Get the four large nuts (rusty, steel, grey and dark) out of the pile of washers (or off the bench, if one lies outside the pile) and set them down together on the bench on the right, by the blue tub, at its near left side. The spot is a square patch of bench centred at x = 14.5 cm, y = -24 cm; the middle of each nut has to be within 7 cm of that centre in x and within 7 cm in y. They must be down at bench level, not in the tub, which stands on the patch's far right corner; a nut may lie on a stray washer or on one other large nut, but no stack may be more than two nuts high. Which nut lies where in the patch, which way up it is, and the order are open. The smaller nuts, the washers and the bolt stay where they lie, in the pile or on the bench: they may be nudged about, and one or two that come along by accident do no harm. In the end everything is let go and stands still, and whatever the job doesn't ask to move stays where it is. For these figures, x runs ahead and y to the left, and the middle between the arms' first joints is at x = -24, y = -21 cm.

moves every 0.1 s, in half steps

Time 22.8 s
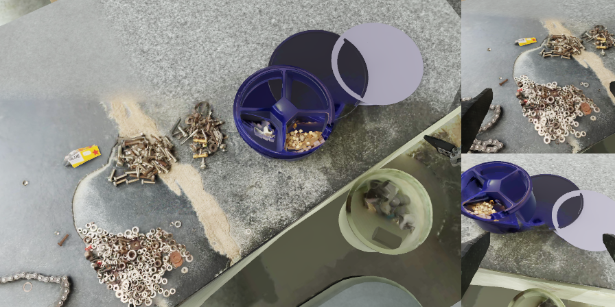C573 R594692328445560558573500569101e653651195 L449691248482558579597499522100e523645122

L503526506485502499460
L508552515469504495460
L513560527467508494460e375502497
L512562529468508497460e290416478
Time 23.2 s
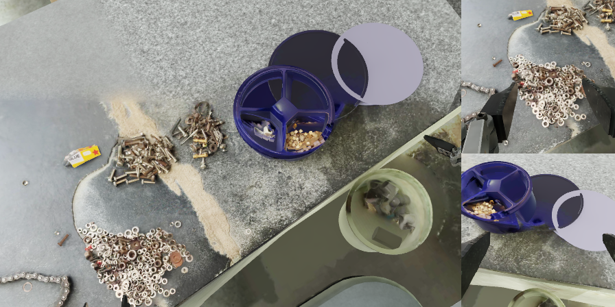C573 R594692328445560558573500569101e653651195 L450700252485573567598500521053e506643122

L510546515479506498466
L518562500472508497479e325404514
L513572505467506494492e296400553
L510554503474508498500
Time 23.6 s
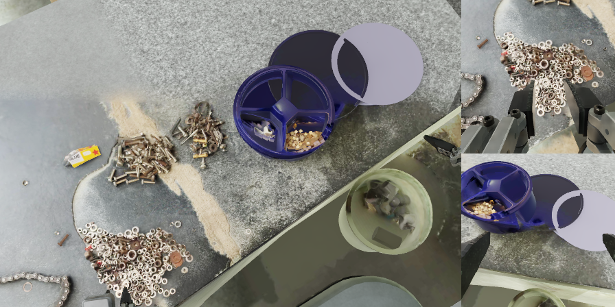C573 R594692328445560558573500569101e653651195 L452711254490584553598501518026e468625126

L505554503476506499500
L505566507471506496500e361448605
L499548506478506500500e386446592
L495550502476506499500
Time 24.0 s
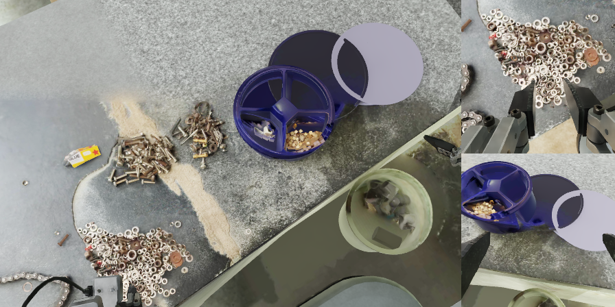C573 R594692328445560558573500569101e653651195 L453722255494592538599501515026e447617142

L504566502469506495500
L493550505476504499500e435490594
L488554501472504501500e434480608
L484558496470504500500e436476618
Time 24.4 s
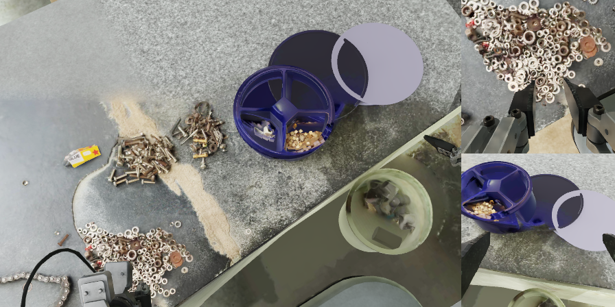C573 R594692328445560558573500569101e653651195 L456730256498596528599498512026e438617155

L480558494468504501500e438470626
L476554494470504502500e445470622
L471548491470506505500e448462624
L466540491472506506500e457460615
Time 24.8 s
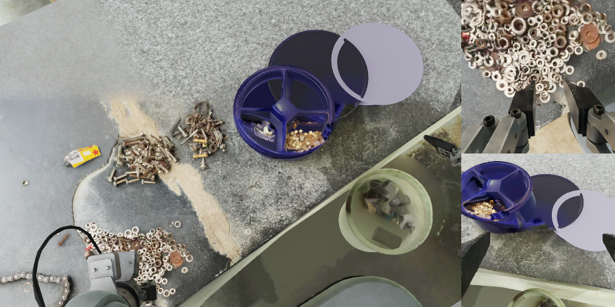C573 R594692328445560558573500569101e653651195 L458738256501599515599497511026e431616170

L463530492477504506500e469462599
L468520497484504505500e480470573
L480514499489502503500
L496512500491502500500
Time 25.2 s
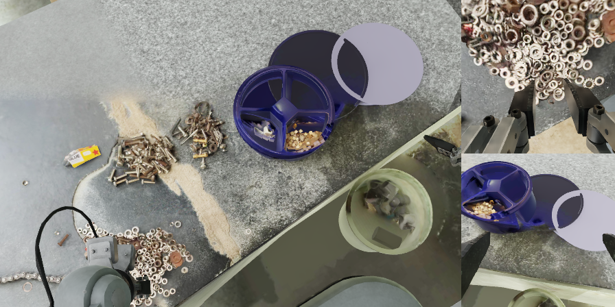C573 R594692328445560558573500569101e653651195 L454742256500600504600500509026e427611184

L496512500493502501500
L496512500493502501500
L496508498e496490525
L496502500
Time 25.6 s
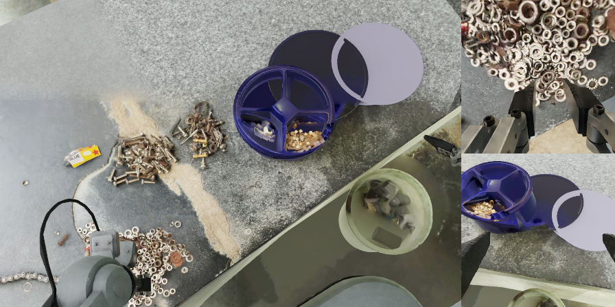C573 R594692328445560558573500569101e653651195 L454744255500600500600500508026e426610190

hold
hold
hold
L501514498
L504530493
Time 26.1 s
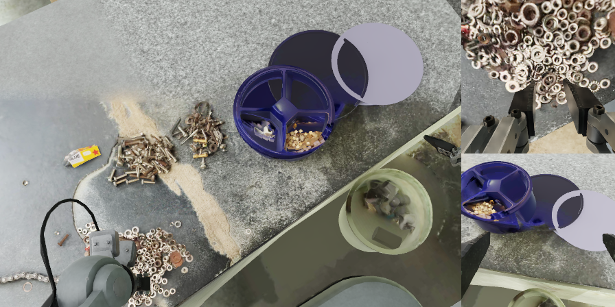C573 R594692328445560558573500569101e653651195 L453745256500600501600500508026e426610191

L504532488
L503524490e498490530
L499516497e498482535
L495510497
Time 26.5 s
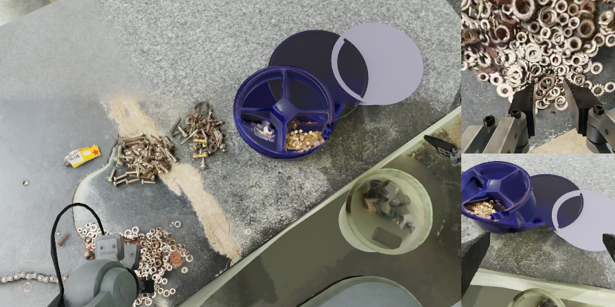C573 R594692328445560558573500569101e653651195 L454749255500600500600500508026e426609195

L495506497500500500475
L498502499500500500475
L498502499500500500485e500494509
L498502499500500500486e500494509
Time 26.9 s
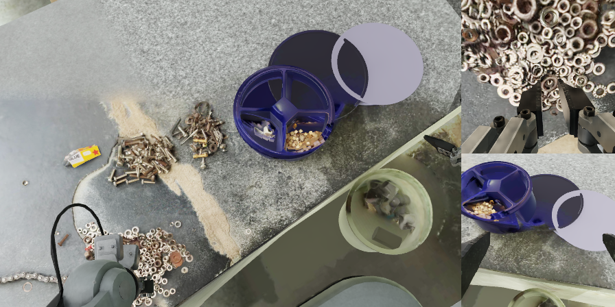C573 R594692328445560558573500569101e653651195 L454750255501600500600499508015e426609196

L499500497499500502486
L497486496
L501474498
L509458509
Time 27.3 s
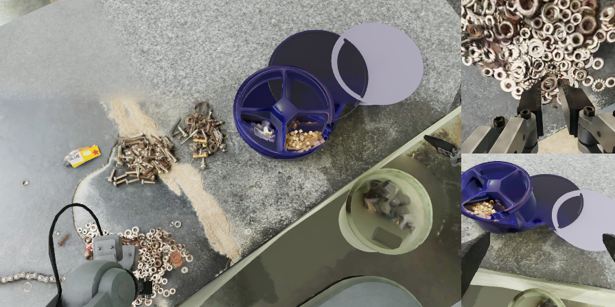C573 R594692328445560558573500569101e653651195 L454747254500600499600500508015e426607196

L517450516e498460508
L513466514e499466515
L503488504
L501498498
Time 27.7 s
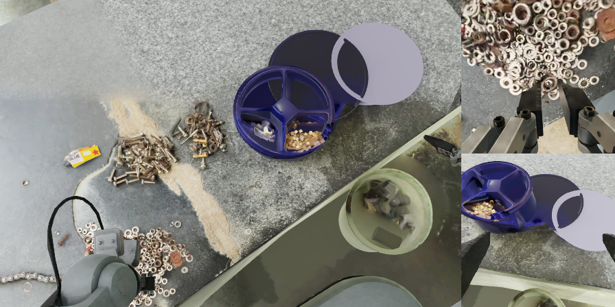C573 R594692328445560558573500569101e653651195 L456742256500600500600500508016e425603197

hold
hold
hold
hold
hold
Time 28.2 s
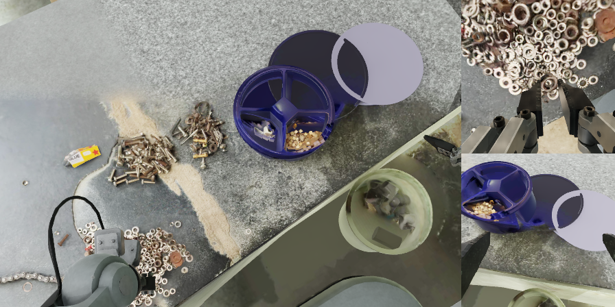C573 R594692328445560558573500569101e653651195 L456741256500600500600500508016e425603198

hold
L526500516
L551498531500498500490
L549498528
L547498527e504494556
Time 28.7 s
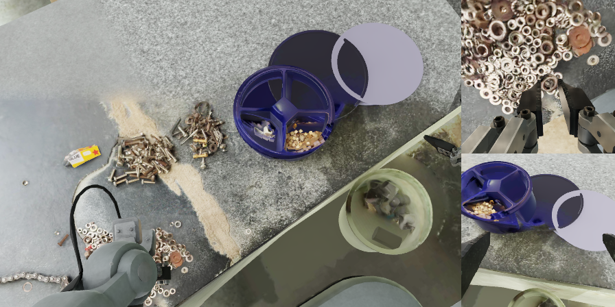C573 R594692328445560558573500569101e653651195 L464741261500600500600500510016e426604205

L553500532500498500490e508494570
L561498539
L537500524
L542500524501500498490
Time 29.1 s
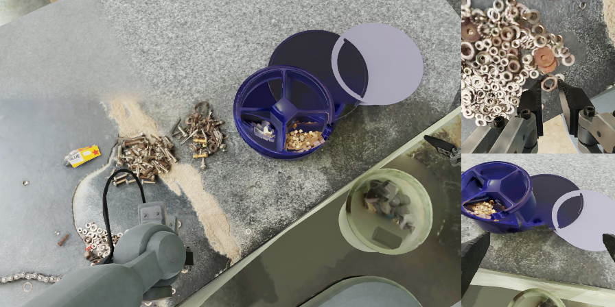C573 R594692328445560558573500569101e653651195 L473741267500600500599500510016e428604217

L551502531
L564502541501498498490e522510570
L540502528e517502550
L534500525
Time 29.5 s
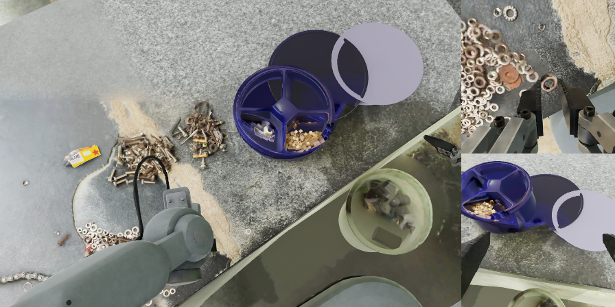C573 R594692328445560558573500569101e653651195 L484741273501600500599499512016e431606227

L544500532
L564500542
L540502528
L538502527500498500490
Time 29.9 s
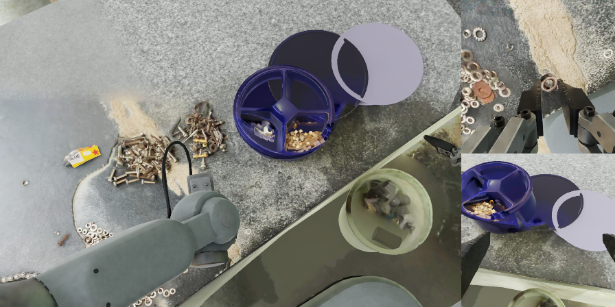C573 R594692328445560558573500569101e653651195 L493741279500600500599500512016e436608236

L549502535
L567500544
L540500528e516528522
L538502527500498500490e518532518
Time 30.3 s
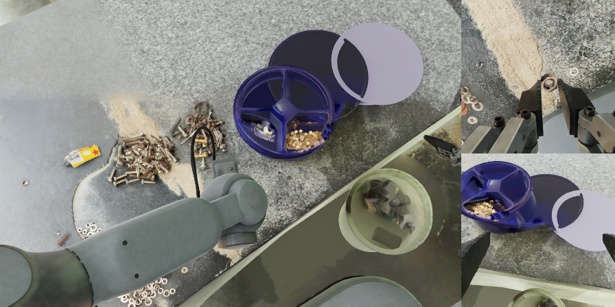C573 R594692328445560558573500569101e653651195 L503741285500600500599500513016e441612244

L550506533
L567506544501498498490
L540504528
L533510524e519532515
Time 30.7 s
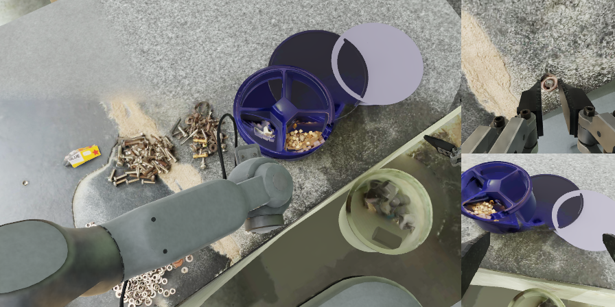C573 R594692328445560558573500569101e653651195 L512742291500600500599500514016e447617251

L534516525500496500490e522540514
L543516525
L532514521
L521510516
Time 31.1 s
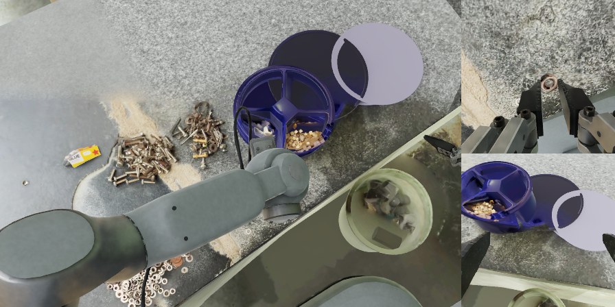C573 R594692328445560558573500569101e653651195 L519745295500600500599500515016e451623254

L511514508e507532495
L504518505e502536488
L504520500
L501516503
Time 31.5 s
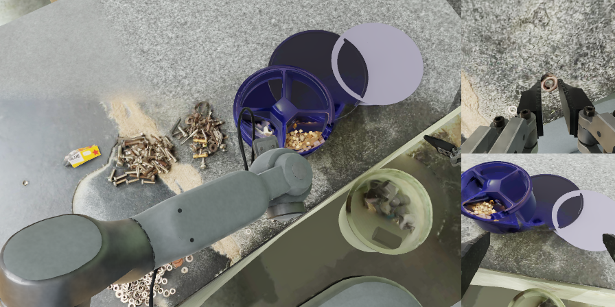C573 R594692328445560558573500569101e653651195 L520748296500600500599500515016e452628253

L503514504
L504514502
L503514499e503522490
L501512498e499524488
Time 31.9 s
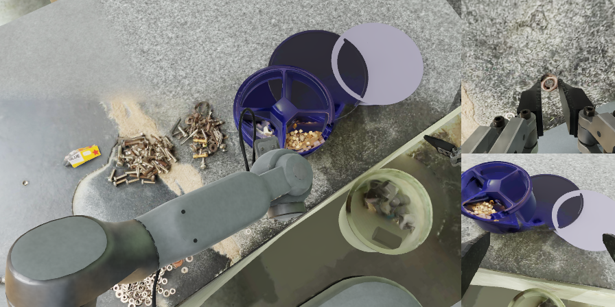C573 R594692328445560558573500569101e653651195 L521750296500600500599500515016e453630253

L503506499500498500514
L497502501500498500511
L499502502500500500508
hold
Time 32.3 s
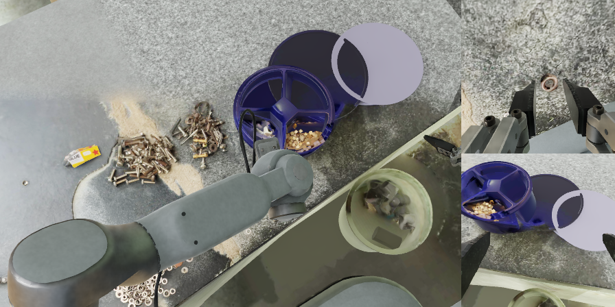C573 R594692328445560558573500569101e653651195 L521750296500600500599500515025e453631252

hold
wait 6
L498480499
L495460497
L469456490
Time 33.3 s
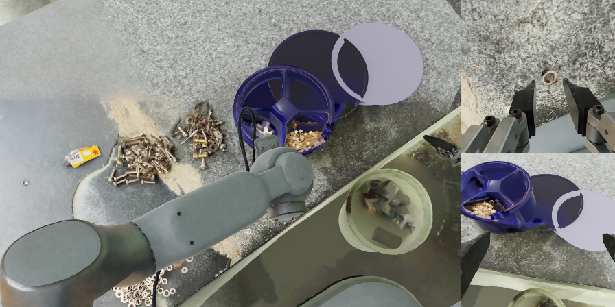C573 R594692328445560558573500569101e653651195 L520746296500600500599500515025e451629251

L446464483501504498500e453474457
L448476482e461480459
L451484481502502501500
L445488476502504501500
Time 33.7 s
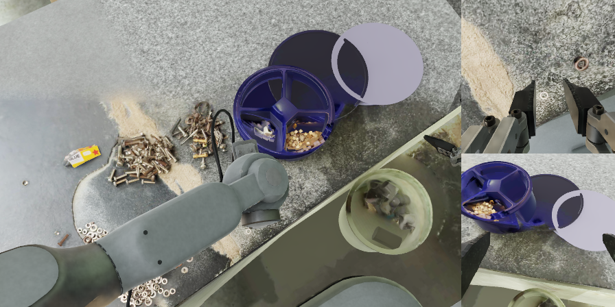C573 R594692328445560558573500569101e653651195 L509742292500600500599500513025e443625243

L431494468
L430496470499504502500
L432498471
L432498471500504500500
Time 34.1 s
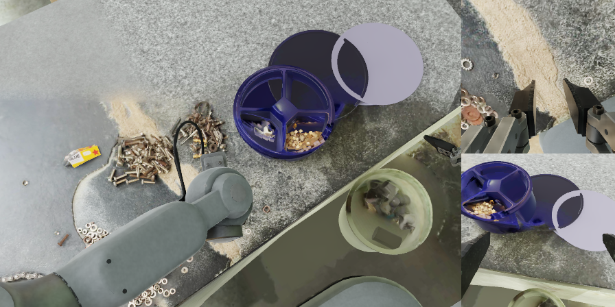C573 R594692328445560558573500569101e653651195 L496741287500600500600500510025e436620234

L430498470
L430498470500502500500e476460460
L432500471500504500500e479456466
L427498471
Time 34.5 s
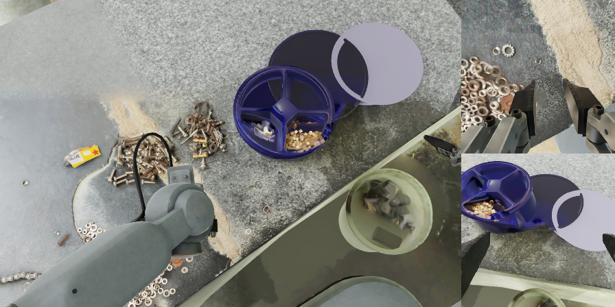C573 R594692328445560558573500569101e653651195 L482741281501600501600499507025e431613225

L426498468497502501500
L430498470499502502500
L428502474499502502500e488462471
L433504472e491458479
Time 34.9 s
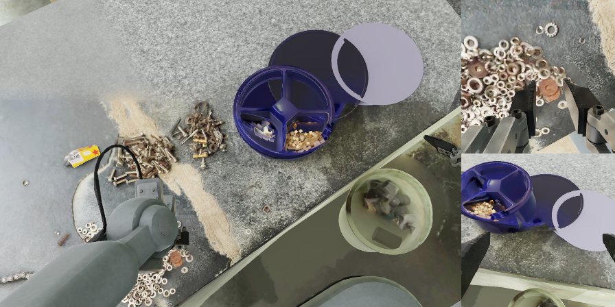C573 R594692328445560558573500569101e653651195 L469742276501600500600499504025e428608217

L433502476501502503500
L449500480
L464504483499500502500e499474502
L470508489e502470517
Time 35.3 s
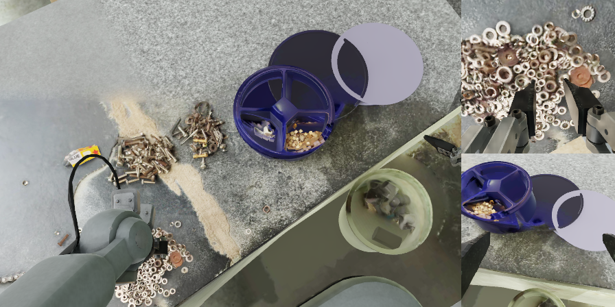C573 R594692328445560558573500569101e653651195 L461742272501600500600499503025e427603214

L469508490499502502500
L475506491
L480504492e504476518
L483504493e507470526
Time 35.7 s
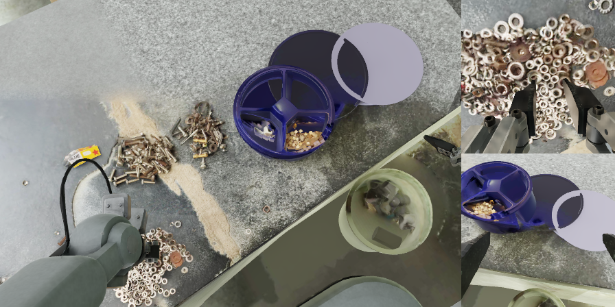C573 R594692328445560558573500569101e653651195 L457744270501600500600499503025e428600216

L480504494499502502500
L482504495
L485504494e507480522
L488502496e510474528
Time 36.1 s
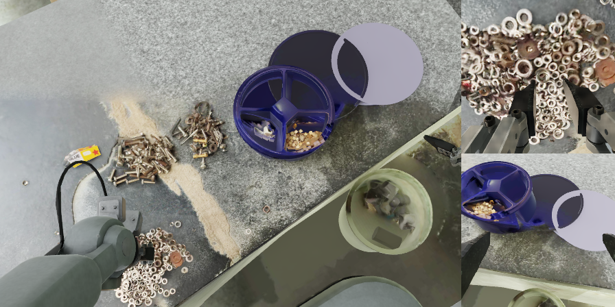C573 R594692328445560558573500569101e653651195 L455745270501600500600499502025e428596219

L489500499
L494500499
hold
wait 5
L500510500
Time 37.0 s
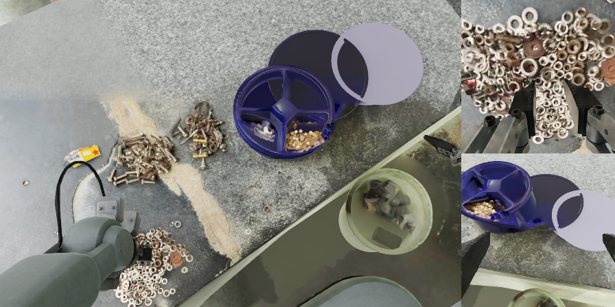C573 R594692328445560558573500569101e653651195 L453745270500600500600500502025e429595221

L500520500
L499524497
L498520499e511500531
L499516502e512494533
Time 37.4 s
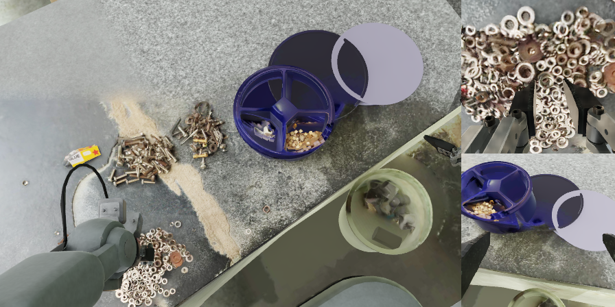C573 R594692328445560558573500569101e653651195 L454749270501600500600499502025e430596225

L495512497
L495506497499502502475
L499504497500502500475
L501502498500500500485
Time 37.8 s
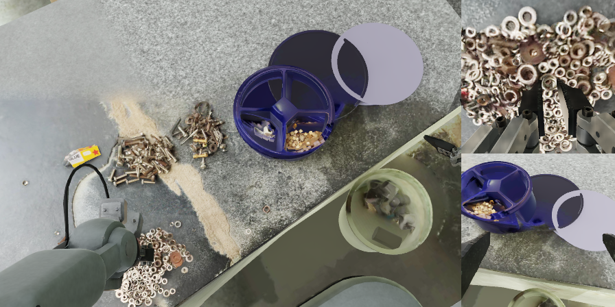C573 R594692328445560558573500569101e653651195 L454750270500600500600500501014e431596227

L499502497500500500487
L499502497500500500487
L499502497500500500487
L499488497
L499474497
L508458506e505462503
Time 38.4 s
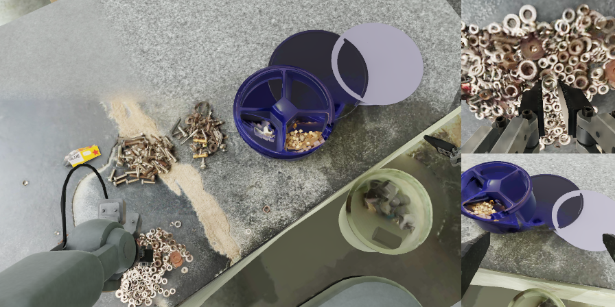C573 R594692328445560558573500569101e653651195 L454747269500600500600500502014e431594226

L516450513e509454509
L512466511
L504488505
hold
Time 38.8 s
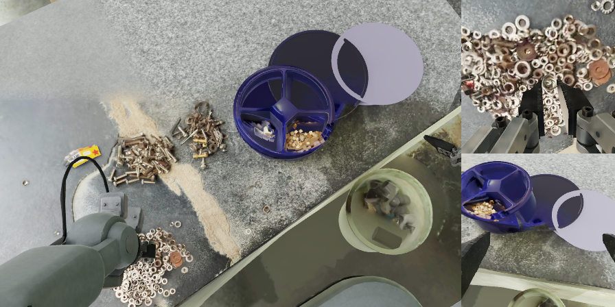C573 R594692328445560558573500569101e653651195 L456742271500600501600500501014e432589227

hold
hold
L527498514500492500490
L553496528500484500490
L547496527501492498490
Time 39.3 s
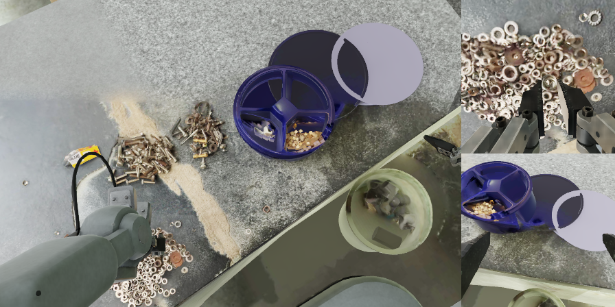C573 R594692328445560558573500569101e653651195 L461741273500600500600500508014e433590230

L546498524501494498490
L555500529500488500490
L566500537500490500490
L566500537501490498490
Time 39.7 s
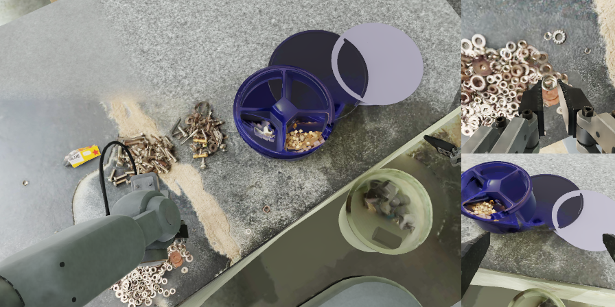C573 R594692328445560558573500569101e653651195 L472741279500600499599500516014e436593237

L566500537503488499490
L562498537502488501490
L565498536500490500490
L565500539501488498490e513540523
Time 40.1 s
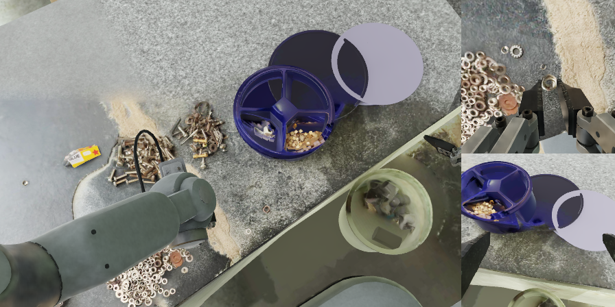C573 R594692328445560558573500569101e653651195 L484741285499600499597501525014e440597245

L561500539503488499490e509546514
L566500537501486498490
L568500538501488498490
L563500540503490499490e514552516
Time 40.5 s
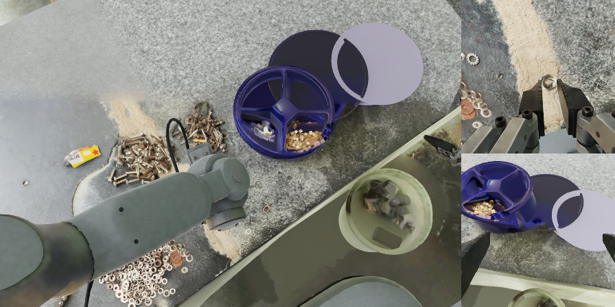C573 R594692328445560558573500569101e653651195 L496741292499600499594501533014e444604250

L560502536503488499490e512566507
L570506539502484496490
L566504537501486498490
L555510533500488500490e523570508
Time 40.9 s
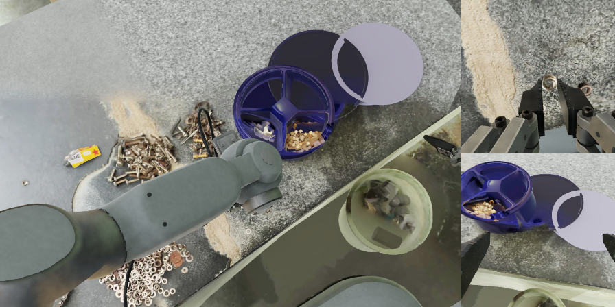C573 R594692328445560558573500569101e653651195 L508742298499600500591501542014e448614254

L544516528500490500490e515582492
L543518521500490496490
L533512519501492498490
L521508516500494500490e511550488
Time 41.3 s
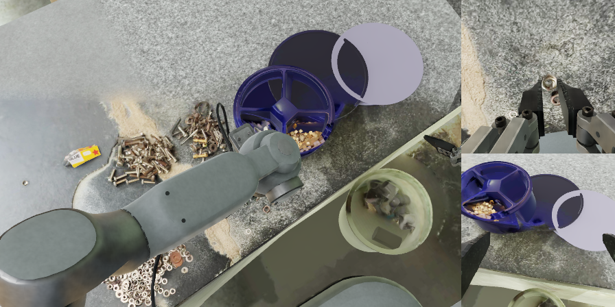C573 R594692328445560558573500569101e653651195 L515745302499600500589501547014e452626254

L511512508e503558477
L510518503
L501516503
L500514504e501530485
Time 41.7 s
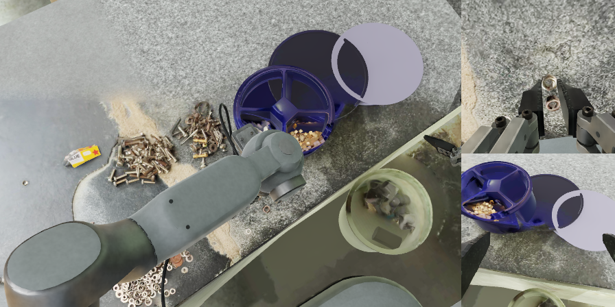C573 R594692328445560558573500569101e653651195 L516748303499600499588501547014e453633251

L504512505e503534481
L504514500
L499512502
L499508502
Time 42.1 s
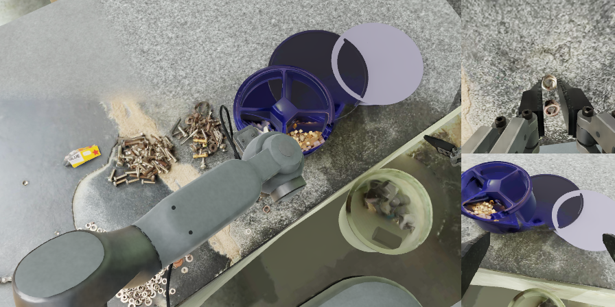C573 R594692328445560558573500569101e653651195 L517750303500600499588501548014e454637249

L501504503503498499514e500514491
L501502503503500499512e500512491
L501500498500498500510
hold
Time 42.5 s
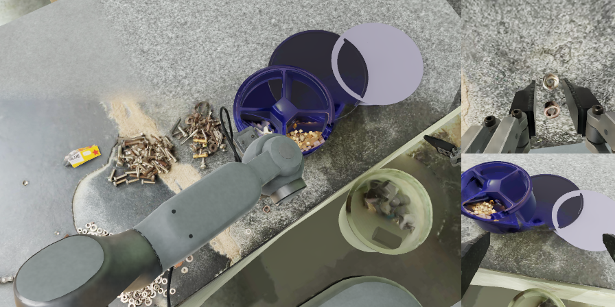C573 R594692328445560558573500569101e653651195 L517751303500600500588500548025e454639248

hold
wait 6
L497480501
L494460499
L466458496
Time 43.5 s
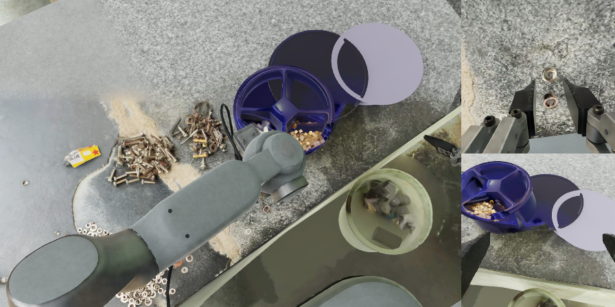C573 R594692328445560558573500569101e653651195 L516746302500600500588500548025e452637247

L442466490
L445478489e463490458
L447484490e467496456
L439492484
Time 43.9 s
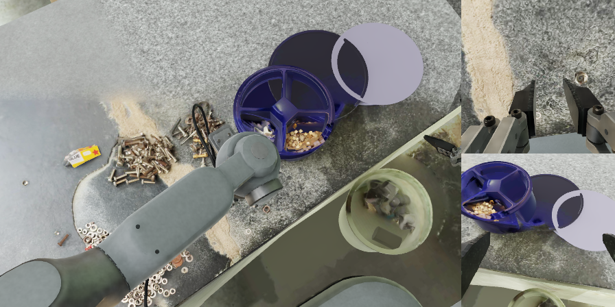C573 R594692328445560558573500569101e653651195 L505742300500600500588500548025e445634240

L427496480
L426496482
L426498482
L424498481
